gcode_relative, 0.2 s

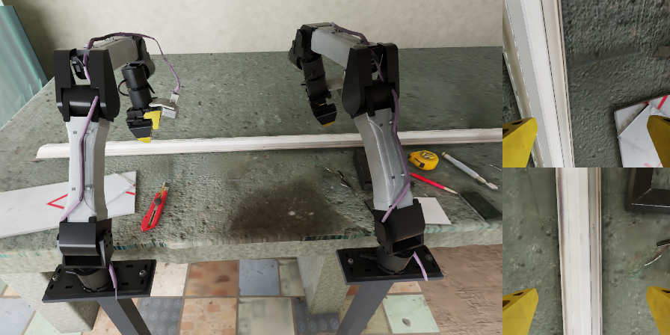R 440 -254 132, 4 -35 -94, -100 1 -5, 94. L 412 266 103, -16 -9 -98, -99 0 16, 93. Camera -333 16 595, 75 -5 -65, -6 -100 0

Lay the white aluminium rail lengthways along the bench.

T1 G91 G1 X0.0 Y0.0 Z0.0 A-0.1 B0.1 C0.0 S94.1
T2 G91 G1 X0.3 Y0.1 Z0.1 A0.0 B0.0 C0.0 S94.4
